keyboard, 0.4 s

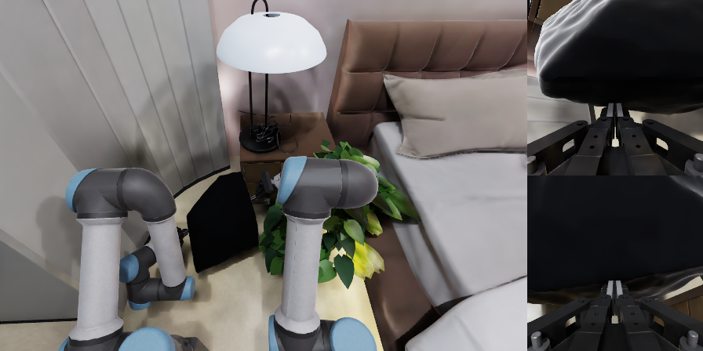R -38 946 729, -71 71 3, -22 -26 94, 1. L -329 942 541, 37 52 77, 15 78 -60, 1. Camera 1187, 0 73 68, 100 0 0

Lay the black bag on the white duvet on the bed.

R> d39 r39 s9 e3 j2 x1 L> d29 r40 w7 e4 x1
